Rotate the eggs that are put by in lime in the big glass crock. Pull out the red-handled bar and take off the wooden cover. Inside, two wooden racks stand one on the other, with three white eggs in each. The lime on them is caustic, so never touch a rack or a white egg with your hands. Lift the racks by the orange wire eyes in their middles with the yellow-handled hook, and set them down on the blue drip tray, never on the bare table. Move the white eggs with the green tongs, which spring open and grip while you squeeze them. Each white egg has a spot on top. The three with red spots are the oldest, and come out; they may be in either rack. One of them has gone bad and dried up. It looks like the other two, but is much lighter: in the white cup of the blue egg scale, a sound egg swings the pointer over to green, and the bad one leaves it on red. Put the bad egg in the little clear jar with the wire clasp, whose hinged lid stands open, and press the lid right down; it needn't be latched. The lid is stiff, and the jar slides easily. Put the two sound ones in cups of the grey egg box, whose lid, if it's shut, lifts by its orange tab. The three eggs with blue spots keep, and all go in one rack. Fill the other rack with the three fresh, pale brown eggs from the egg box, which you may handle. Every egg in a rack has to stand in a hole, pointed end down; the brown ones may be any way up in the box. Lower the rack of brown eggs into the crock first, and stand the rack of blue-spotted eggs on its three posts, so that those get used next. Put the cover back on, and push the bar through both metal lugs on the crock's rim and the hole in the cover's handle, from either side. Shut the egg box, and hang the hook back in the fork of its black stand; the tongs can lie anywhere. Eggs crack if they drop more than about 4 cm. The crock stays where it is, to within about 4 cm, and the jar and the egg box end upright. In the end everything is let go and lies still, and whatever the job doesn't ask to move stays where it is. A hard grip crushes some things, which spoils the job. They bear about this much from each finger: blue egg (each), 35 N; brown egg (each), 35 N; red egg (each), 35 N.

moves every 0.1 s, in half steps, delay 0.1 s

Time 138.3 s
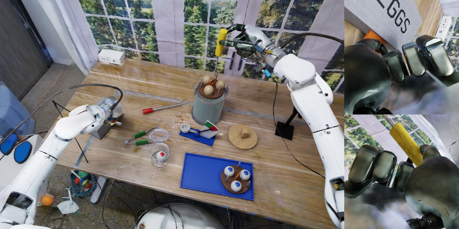C554 R545616416409533527470496405021e604631280 L433708396455586524546500589000e400647276

R498496500 L499506496
L499506496
L499506494
R498496498 L499508494
L499506496
L499506494
L499506494
L499506496
R502498500500508500490 L499492494
R502500500500514500490 L499476494
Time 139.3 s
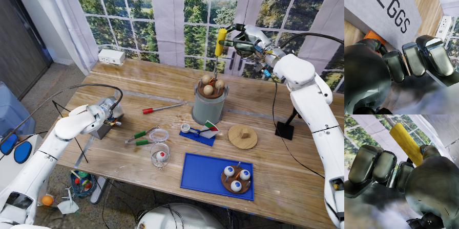C554 R545616416410532528469497405021e604631279 L433708395455586523546500589000e400647276

R499506492500520498490 L509464504498494490514
R499510492500528498490 L519458515498486480507
R494520491500516500490 L536470530500478467508
R490530492 L544488536500472459507
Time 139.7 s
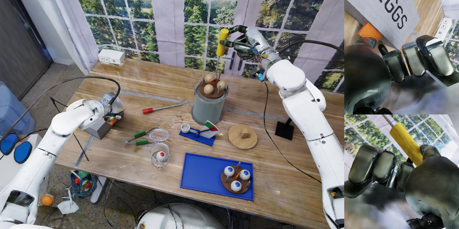C554 R545616416415533542455497411021e604635276 L437702396463591519540497592008e401648277

R500540498 L548500536500470457512
R500544500 L548500536498470458510
R498560500 L552500537496468458514
R496576499 L552500539496468458511
